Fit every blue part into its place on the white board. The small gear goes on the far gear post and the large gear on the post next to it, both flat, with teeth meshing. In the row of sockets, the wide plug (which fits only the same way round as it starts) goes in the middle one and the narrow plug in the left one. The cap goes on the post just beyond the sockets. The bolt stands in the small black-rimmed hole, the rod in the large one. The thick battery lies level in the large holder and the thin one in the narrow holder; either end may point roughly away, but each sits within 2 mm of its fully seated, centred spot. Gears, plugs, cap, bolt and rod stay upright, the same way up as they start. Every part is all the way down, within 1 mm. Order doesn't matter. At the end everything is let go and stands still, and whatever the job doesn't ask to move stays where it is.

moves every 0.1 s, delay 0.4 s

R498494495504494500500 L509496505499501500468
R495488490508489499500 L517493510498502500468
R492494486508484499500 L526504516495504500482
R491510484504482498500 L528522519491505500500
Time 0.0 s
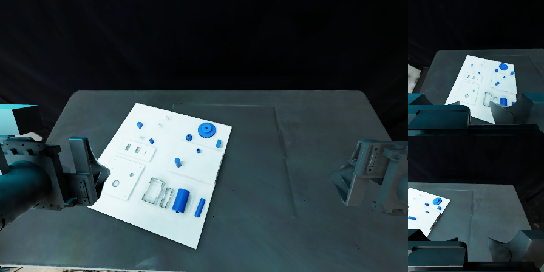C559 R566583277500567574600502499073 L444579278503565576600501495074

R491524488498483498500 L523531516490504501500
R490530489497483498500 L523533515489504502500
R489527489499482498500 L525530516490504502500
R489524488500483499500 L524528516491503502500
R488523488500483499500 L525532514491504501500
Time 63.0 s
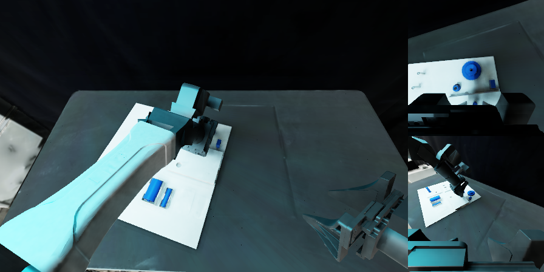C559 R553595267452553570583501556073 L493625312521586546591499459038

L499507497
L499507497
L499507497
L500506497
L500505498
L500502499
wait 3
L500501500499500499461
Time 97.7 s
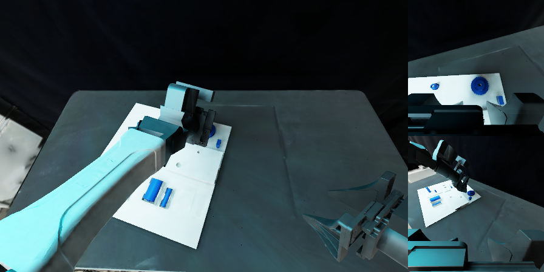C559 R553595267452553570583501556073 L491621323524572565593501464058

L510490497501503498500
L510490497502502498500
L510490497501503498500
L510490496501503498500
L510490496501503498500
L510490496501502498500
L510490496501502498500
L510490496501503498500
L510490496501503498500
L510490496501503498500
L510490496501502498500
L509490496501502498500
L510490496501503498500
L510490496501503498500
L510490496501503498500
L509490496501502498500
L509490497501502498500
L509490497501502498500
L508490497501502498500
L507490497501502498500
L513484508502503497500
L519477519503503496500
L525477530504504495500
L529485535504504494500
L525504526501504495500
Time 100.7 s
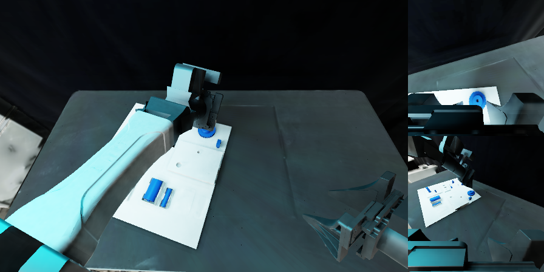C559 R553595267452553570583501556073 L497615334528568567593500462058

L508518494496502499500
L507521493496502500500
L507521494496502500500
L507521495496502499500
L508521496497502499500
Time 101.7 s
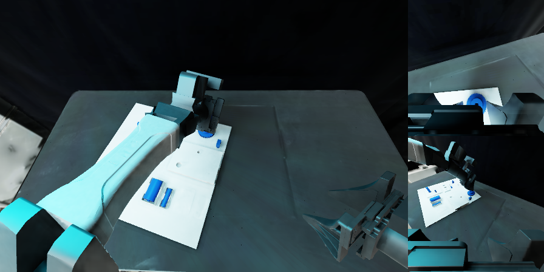C559 R553595267452553570583501556073 L498622335529569567592499461058

L507515496496502499500
L507514496497502499500
L507514496497502499500
L507514496496502499500
L507514496496502499500
L507514496497502499500
L507513496497502499500
L507513496497502500500
L507513496497502499500
L507513496497502499500
L507513496497502499500
L507513496497502499500
L507513496497502499500
L506513496497501500500
L505510497
L503504498
hold
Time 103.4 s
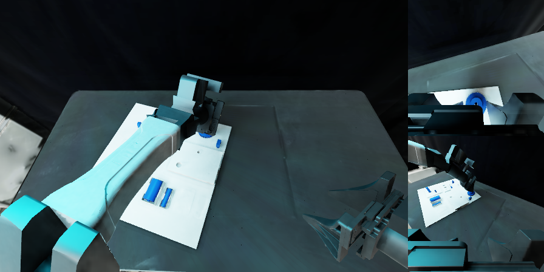C559 R553595267452553570583501556073 L499624334530570565592498461058

hold
hold
L498501501
L496503502500498502500
L496503502
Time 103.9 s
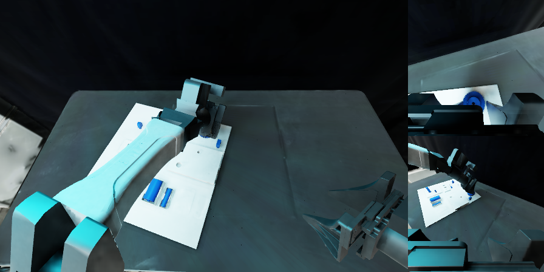C559 R553595267452553570583501556073 L500627333530571564591498459058

L496503502
L496502502
L496501502
L497500502
L497500502
L496501502
L497500502
L496500502
L496500502
L497500502
L497500502
L496500502
L497500502
L497501502
L496500502
L497500502
L497500502
L497500502
L496500502
L496500502
L497500502
L497500502
L497500502
L497500502
L497500502
L495500503501497502500
L493500504501496503500
L494500504501497502500
L496499503
L497498503
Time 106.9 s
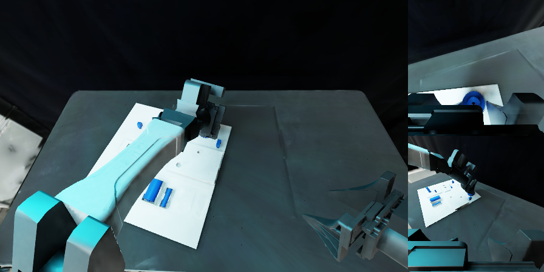C559 R553595267452553570583501556073 L500627333530571563591498460058

L497497503
L497497503
L497497503
L497497503
L497497503
L498497502
L498497502
L499497502
L499497502
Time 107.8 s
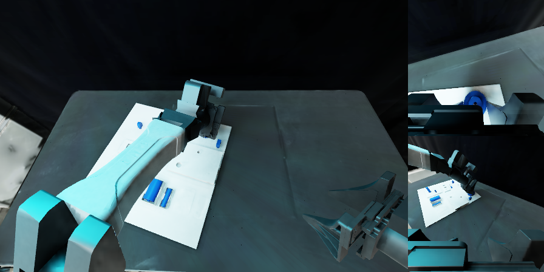C559 R553595267452553570583501556073 L499628333528572564592499461058

L499497502
L500497502
L500497501
L500497501
L500497502
L500497501
L500497502
L499497502
L499497502
L500497501
L500497501
L500497501
L500497502
L500497501501500500460
L500497501501500500460
L500498501501500500460
L500498501501500500471
L500498501501500500471
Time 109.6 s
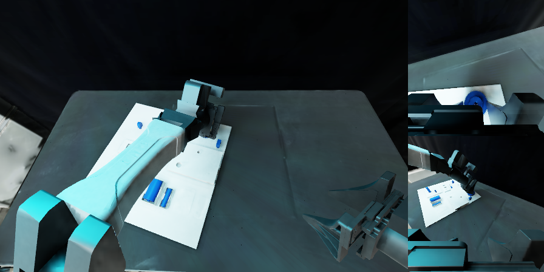C559 R553595267452553570583501556073 L499628334527572564592500462050

L500498501500500500471
L500498501
L500497502
L500497501
L501497501
L501497502
L500498502
L500497502
L501497502
L501497501
L501497502
L501497502
L501497502
L501497502
L501497502
L501498502
L501498502
L501498502
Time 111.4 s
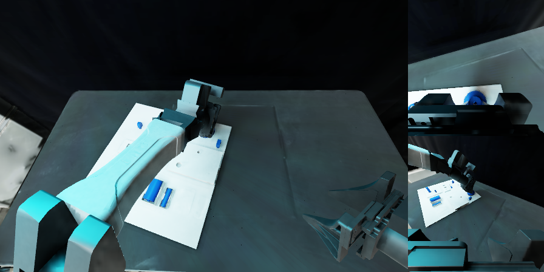C559 R553595267452553570583501556073 L498628334526572564592500462030

L501498501
L501498501
L501498501
L500498501
L500498501
L500498501
L501498501
L501498501
L502480505505500498490
L503461509508500497490
L501454508508500497490
L499448507508499497490
L482445505507497497490
L467440505507494498490
L456443505506492498490
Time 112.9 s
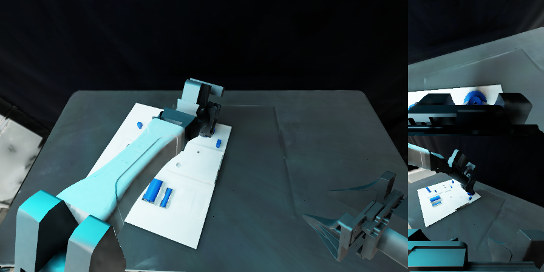C559 R553595267452553570583501556073 L499627334527572565592500462030

L450452504505491498490
L455464500503492499490
L458472497502493499490
L458477495501494500490
L461478495501494500490
